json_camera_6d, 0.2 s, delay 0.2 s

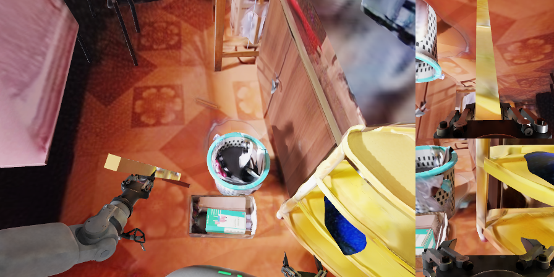R 315 398 931, 7 -43 90, 100 9 -4, 97. L -197 110 925, 27 -49 83, -95 -26 16, 33. Camera 1246, 0 -50 -86
{"right": {"position": [0.315, 0.398, 0.931], "rotation": [0.059, -0.898, -0.436, 0.995, 0.086, -0.042], "gripper": 0.097}, "left": {"position": [-0.197, 0.110, 0.925], "rotation": [-0.138, 0.833, 0.535, -0.952, -0.261, 0.161], "gripper": 0.033}}

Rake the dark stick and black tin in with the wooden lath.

{"right": {"position": [0.315, 0.398, 0.931], "rotation": [0.059, -0.898, -0.436, 0.995, 0.086, -0.042], "gripper": 0.097}, "left": {"position": [-0.191, 0.080, 0.914], "rotation": [-0.138, 0.834, 0.534, -0.952, -0.260, 0.162], "gripper": 0.000}}
